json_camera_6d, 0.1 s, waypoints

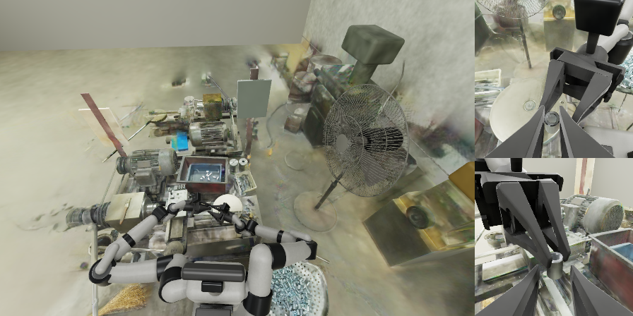R -147 285 1062, -93 -30 23, 38 -70 61, 31. L -154 267 1042, 91 16 38, 13 76 -63, 14. Camera 1286, 2 -66 -75
{"right": {"position": [-0.147, 0.285, 1.062], "rotation": [0.028, -0.651, -0.758, 0.378, -0.695, 0.611], "gripper": 0.031}, "left": {"position": [-0.154, 0.267, 1.042], "rotation": [0.387, -0.626, -0.677, 0.131, 0.765, -0.631], "gripper": 0.014}}

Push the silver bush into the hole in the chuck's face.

{"right": {"position": [-0.147, 0.285, 1.062], "rotation": [0.030, -0.650, -0.759, 0.377, -0.696, 0.611], "gripper": 0.034}, "left": {"position": [-0.154, 0.266, 1.043], "rotation": [0.386, -0.626, -0.677, 0.134, 0.765, -0.630], "gripper": 0.000}}
